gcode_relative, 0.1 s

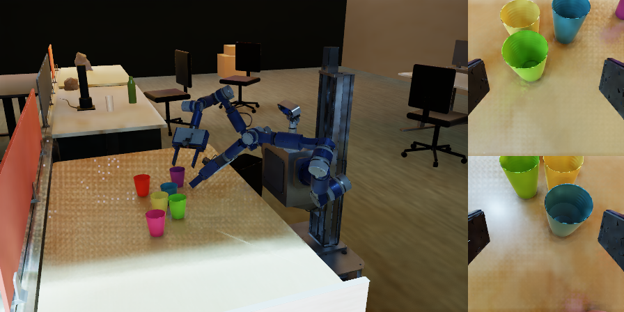R 570 -60 166, 43 57 -70, 80 -61 0, 86. L 557 161 172, 49 -53 -69, -74 -68 0, 86. Base. Camera 964 1697 854, -32 -88 -34, -94 34 0

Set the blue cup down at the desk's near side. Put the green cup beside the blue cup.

M100 (base) 4.8 -0.1 -0.1
